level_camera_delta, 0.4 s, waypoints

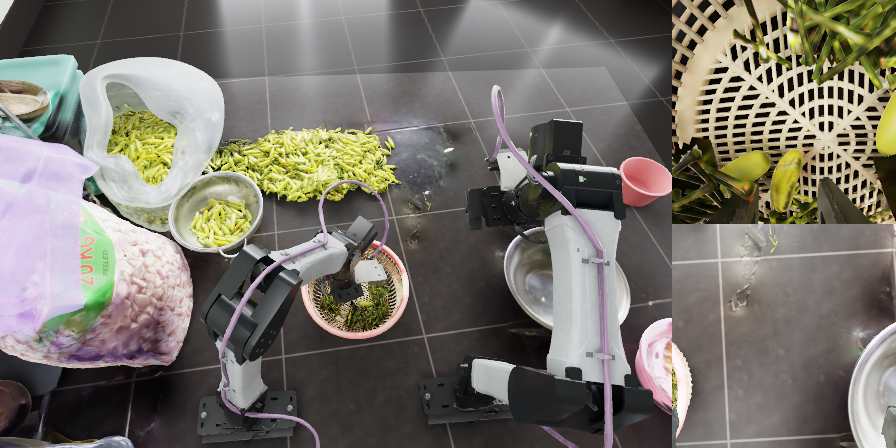R 278 583 377, -4 89 46, 100 0 8, 90. L 3 867 332, 6 100 2, 31 0 -95, 26. Camera 892, -2 86 52, 100 2 0

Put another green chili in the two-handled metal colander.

R500500500 L495493494499500501499
